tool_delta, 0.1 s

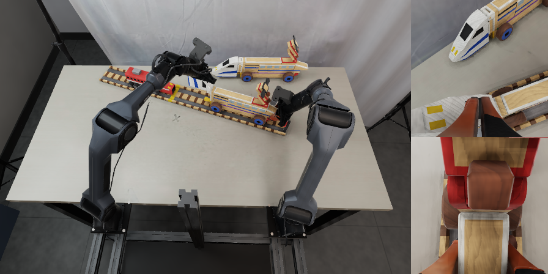R 264 847 597, -47 86 18, 36 0 93, 31. L -12 689 688, 41 72 57, 75 9 -66, 2. Camera 903, -1 86 50, 100 2 0

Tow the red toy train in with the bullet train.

R500500500500500500486 L490487508502500499499
